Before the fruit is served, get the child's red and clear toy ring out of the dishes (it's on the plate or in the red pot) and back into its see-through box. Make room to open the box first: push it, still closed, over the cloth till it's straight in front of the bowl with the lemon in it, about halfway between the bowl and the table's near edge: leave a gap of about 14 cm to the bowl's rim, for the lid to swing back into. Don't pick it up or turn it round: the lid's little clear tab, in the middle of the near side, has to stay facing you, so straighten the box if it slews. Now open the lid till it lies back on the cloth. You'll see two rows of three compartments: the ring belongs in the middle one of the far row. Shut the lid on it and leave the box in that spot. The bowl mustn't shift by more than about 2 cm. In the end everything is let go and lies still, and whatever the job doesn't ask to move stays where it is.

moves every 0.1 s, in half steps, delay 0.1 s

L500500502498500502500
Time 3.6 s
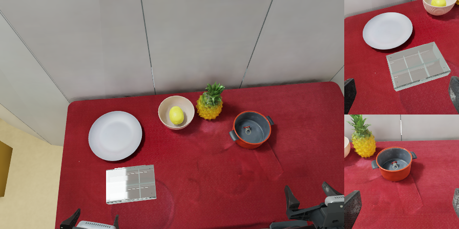C563 R587690287489544589599500512100 L443693268504557582599509489100

L497500506495504506500
L495502514491508513500
L490502521484510520500
L485500531479516528500
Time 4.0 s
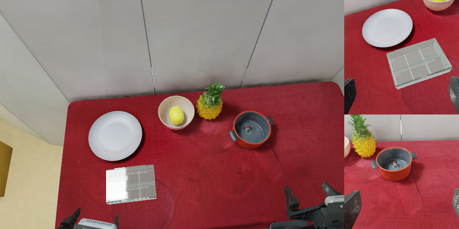C563 R587690287489544589599500512100 L443694269504561579598512486100

L480500540476520534500
L475506548474526537500
L472512553470532539500
L470520559466538539500
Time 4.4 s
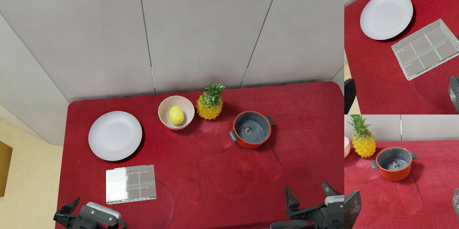C563 R587690287489544589599500512100 L440696274501574568592526471100

L467528563464542538500
L465538563462548536500
L463548563460550532500
L462558558459554528500
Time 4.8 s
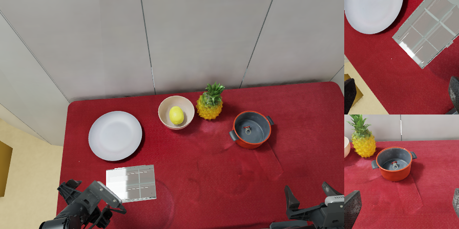C563 R587690287489544589599500512100 L435702284498588548574533442100

L462566554459556524500
L463572548462556520500
L464574540462554514500
L466576533465552510500
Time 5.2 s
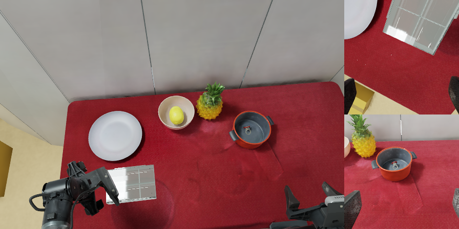C563 R587690287489544589599500512100 L430714292498597525548523415100

L471574525467548507500
L474566519474542503500
L478558514480534500500
L483546510484528500500
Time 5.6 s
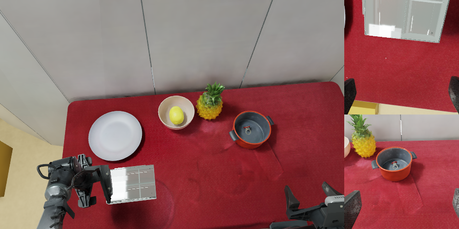C563 R587690287489544589599500512100 L425726295500600506523506403100

L489530507490518499500
L492514503494510499500
L496506502
L498502502
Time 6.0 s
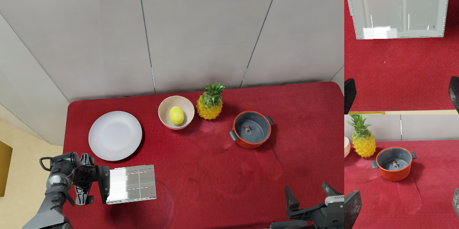C563 R587690287489544589599500512100 L424730297501600501513501401100

hold
hold
hold
hold
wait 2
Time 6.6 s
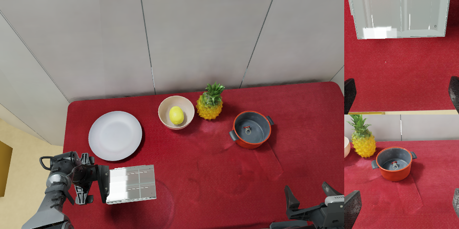C563 R587690287489544589599500512100 L423731297501600501513501401100

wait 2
L502530498
L504560500
L506570501
L508576503502498500491
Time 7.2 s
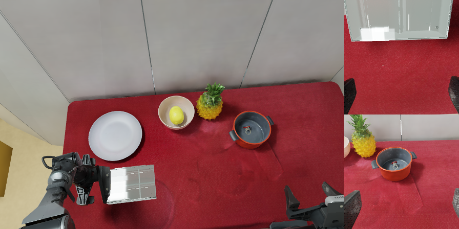C563 R587690287489544589599500512100 L423736297501600499513499401100

L512580503504498500491
L512574499
L522558502
L532544503
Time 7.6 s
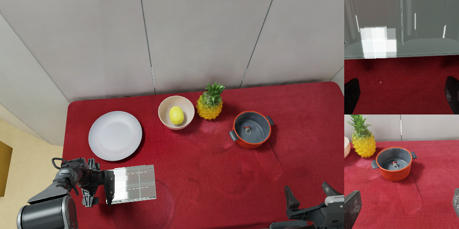C563 R587690287489544589599500512100 L424748297500600500512500401092

L548526507500502500500
L557514510500506500500
L567506515500512500500
L570502519502516500500
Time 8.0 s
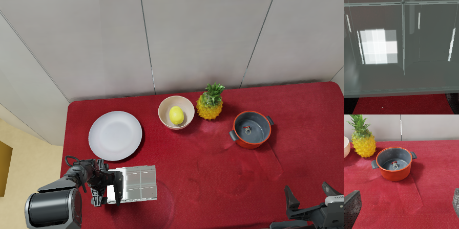C563 R587690287489544589599500512100 L431752298500600500509500400092

L574500520502518500500
L575500516502516498500
L576500508500510498500
L576502500498508500500
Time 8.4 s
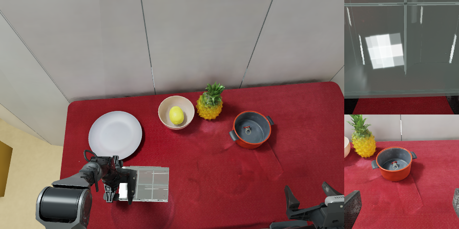C563 R587690287489544589599500512100 L443752302500600502499502400092

L579502496
L579500492
L576500488498494500500
L576500486498490500500
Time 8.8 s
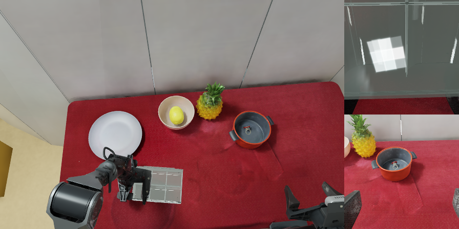C563 R587690287489544589599500512100 L455753302500600501496501400092

L574500484498486500500
L574500482500484500500
L574500482500480500500
L575500480500476500500
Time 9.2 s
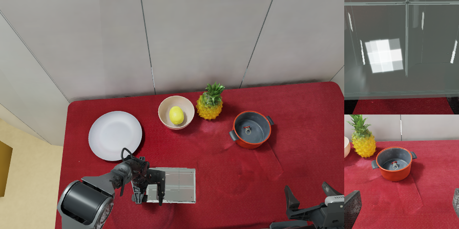C563 R587690287489544589599500512100 L467753300500600501502501400092

L550500487500482500500
L527498493500490500500
L489486493
L463472492
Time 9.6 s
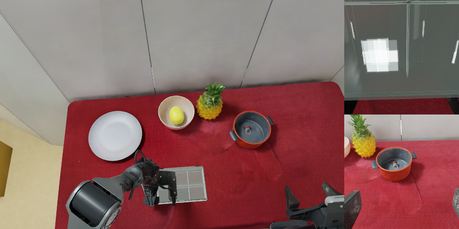C563 R587690287489544589599500512100 L475753298500600501510501401092

L463438492
L471408491
L481390490
L487382493
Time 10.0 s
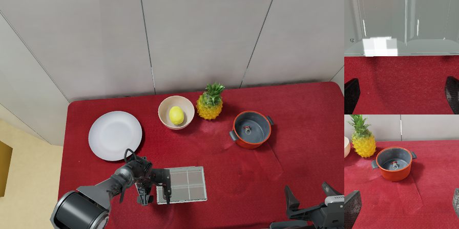C563 R587690287489544589599500512100 L470743298500600501511501401092

L492420495
L494460495
L496486496
L498492498
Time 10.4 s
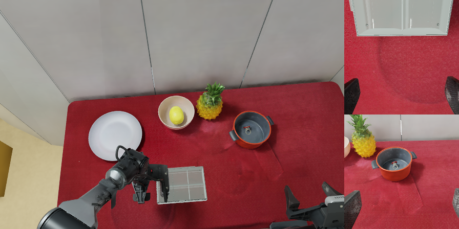C563 R587690287489544589599500512100 L469731298500600500511500401092

L500492500
L500492500
L500494500
hold
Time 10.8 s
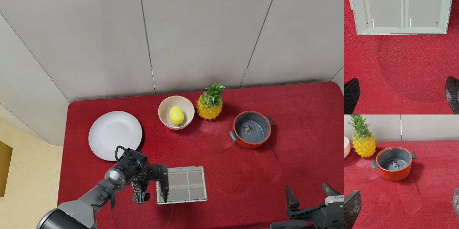C563 R587690287489544589599500512100 L468731298500600500511500401092

hold
hold
hold
L513498495505496486483
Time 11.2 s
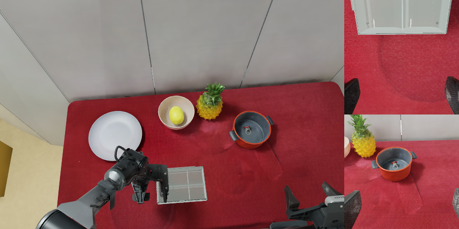C563 R587690287489544589599500512100 L468730298500600501511501401092

L525494489513494473483
L536494486520492464477
L542494486522490460484
L542492486524490460478
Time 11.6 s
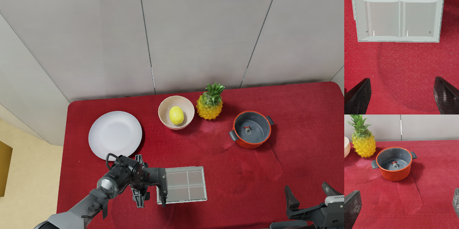C563 R587690287489544589599500512100 L471729295512599507513506401064

L542490486526490461485
L542490486530490463478
L542490486532490463484
L542488484536492466478
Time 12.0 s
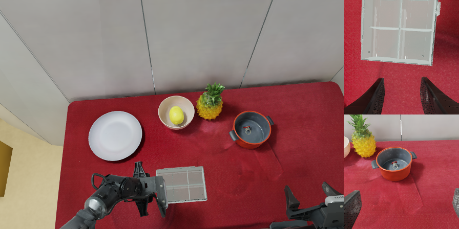C563 R587690287489544589599500512100 L477727292532592522520516403035

L542486482538492468484
L540486480539496474477
L537484478541496478484
L533484475542500484500
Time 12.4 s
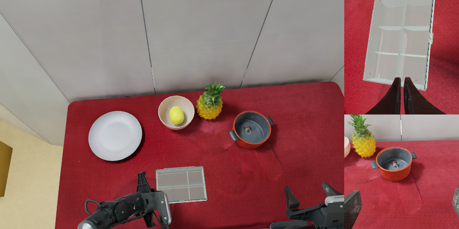C563 R587690287489544589599500512100 L484725287547579540524532408002

L525486474539502492500
L514490485529500495500
L505492488526500505500
L501494488523498506500
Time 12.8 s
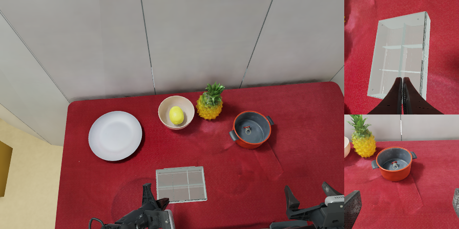C563 R587690287489544589599500512100 L489723281553567552522548415000

L499496486523500510500
L493500491517496508500
L491504493515496512500
L491506493514498516500
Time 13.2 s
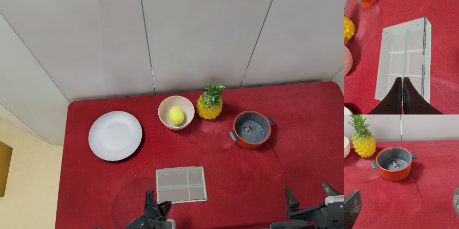C563 R587690287489544589599500512100 L491721278553562558518558421000

L489506491516498520500
L491504491518498520500
L492502497515496514500
L494500503509494507500
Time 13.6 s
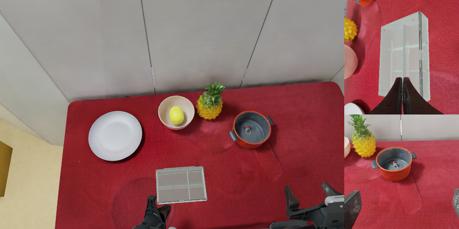C563 R587690287489544589599500512100 L491722276548562562511566425000

L495500506504496502500
L497500506
L497500506
hold
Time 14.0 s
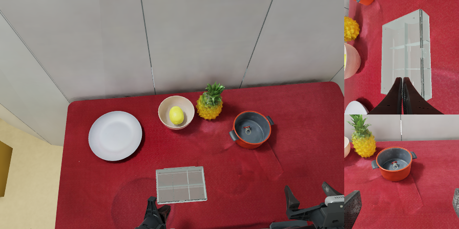C563 R587690287489544589599500512100 L490722276547561563511567427000

hold
L498500504
L498500504
hold
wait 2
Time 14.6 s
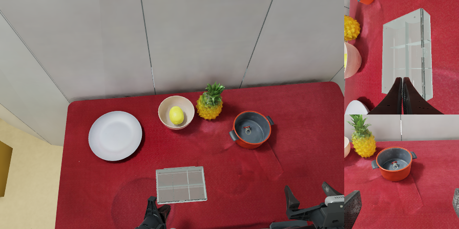C563 R587690287489544589599500512100 L490722276546561564511568427000

L502510500497486492500
L506518499492474481500
L510522499489466471500
L514522497489466469500
L516520498489466467500
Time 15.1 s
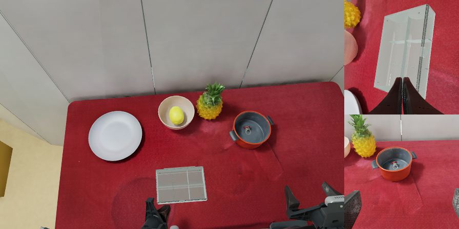C563 R587690287489544589599500512100 L490726276541560568527563427000

L516520498489464467500
L517520496487464467500
L515520495487464467500
L514522497489466467500
